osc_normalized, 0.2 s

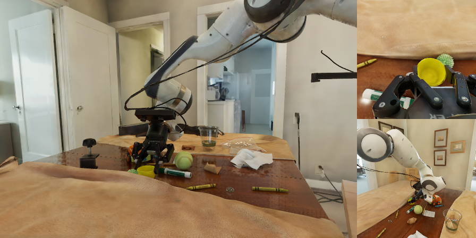R 622 114 32, -30 71 -63, 92 39 0, 59. Camera 187 530 250, 59 -80 -11, -80 -59 -2

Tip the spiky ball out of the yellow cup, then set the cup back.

[-0.001, -0.003, 0.001, 0.000, 0.000, 0.000, 0.57]
